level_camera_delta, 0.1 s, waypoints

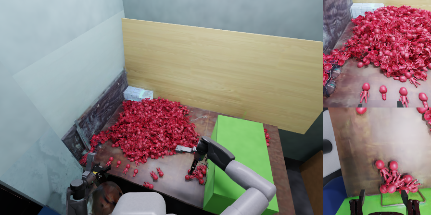R 205 1054 487, -9 100 0, 44 4 90, 70. L -385 1059 503, 19 60 77, 97 -1 -23, 70. Camera 1235, 0 71 70, 100 0 0

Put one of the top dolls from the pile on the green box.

R521567495483506480500
